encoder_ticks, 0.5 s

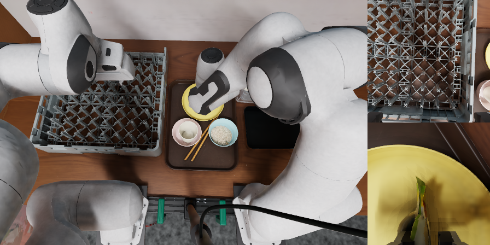R joints 15 29 6 -138 -12 166 21, 444 -61 38, 0 0 -100, 83 -56 0, 18. L joints 1 -38 1 -157 1 120 46, 337 261 338, 1 0 -100, 1 -100 0, 78. Camera 15 27 911, 32 0 -95, 0 -100 0
2223,2376,2112,483,1911,3935,2292,18,2055,1616,2058,258,2054,3416,2567,78

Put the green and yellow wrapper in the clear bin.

2200,2310,2139,460,1931,3894,2274,12,2055,1616,2058,258,2054,3416,2567,78
